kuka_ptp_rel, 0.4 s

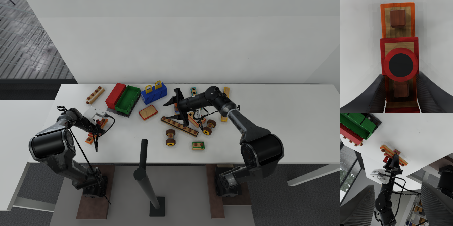R joints 21 85 -62 55 57 58, 262 -35 229, 10 79 -61, -87 -23 -44, 52. L joints 21 89 -41 -21 39 57, 268 351 39, 23 -10 -97, -39 -92 1, 31. Camera -175 -37 889, 54 0 -84, 0 -100 0

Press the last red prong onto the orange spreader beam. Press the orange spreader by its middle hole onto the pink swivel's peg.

R: GRIP(51.9)
L: PTP_REL {A1 -0.01, A2 -0.29, A3 -0.41, A4 -0.67, A5 -0.20, A6 0.44}
L: GRIP(0.0)
